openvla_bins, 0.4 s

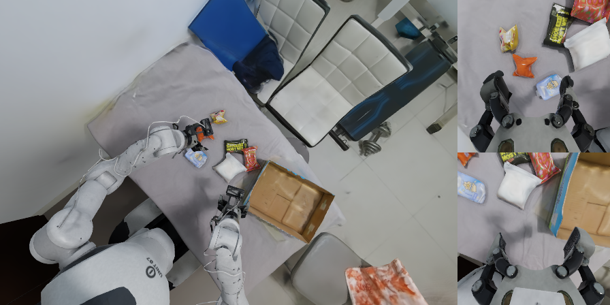R 26 208 971, 15 -40 91, 95 30 -3, 120. L -122 -69 1013, 47 -12 88, 33 94 -4, 101. Camera 1146, -1 -8 -100

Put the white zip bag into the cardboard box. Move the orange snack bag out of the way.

123 88 147 125 130 162 255 128 117 141 114 93 137 215
